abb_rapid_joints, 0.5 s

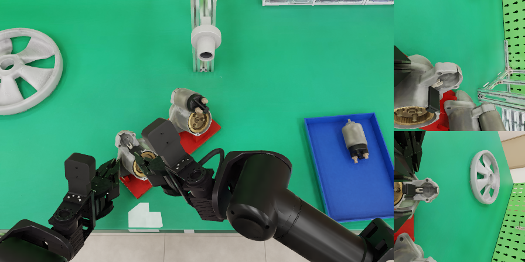R joints -34 -17 56 -107 -57 51 -30, 473 127 170, 60 58 -55, 69 -72 -1, 39. L joints 15 25 -6 -120 27 41 7, 473 218 82, 84 -19 -51, -22 -98 0, 6. Camera 155 3 885, 46 3 -89, 2 -100 -2
T_ROB_R: MoveAbsJ [-33.8,-16.8,55.5,-106.6,-57.2,50.6,-29.8], vmax, fine, tool0;
T_ROB_R: g_MoveTo 39.4;
T_ROB_L: MoveAbsJ [15.0,25.1,-6.3,-119.6,27.2,41.5,7.4], vmax, fine, tool0;
T_ROB_L: g_MoveTo 5.8;

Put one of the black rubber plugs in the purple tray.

T_ROB_R: MoveAbsJ [-34.7,-13.9,58.0,-100.9,-54.5,47.8,-27.1], vmax, fine, tool0;
T_ROB_R: g_MoveTo 38.3;
T_ROB_L: g_MoveTo 4.5;
